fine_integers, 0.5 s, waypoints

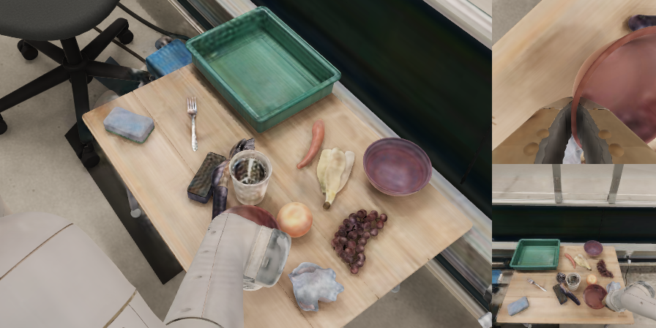R 358 -191 87, 22 24 -95, 65 69 32, 9. Camera 83 -506 1046, 37 43 -82, 76 -65 1
35832,-19121,8703,10962,27820,4631,914

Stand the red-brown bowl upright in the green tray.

42838,-13276,17563,12335,26986,4513,0
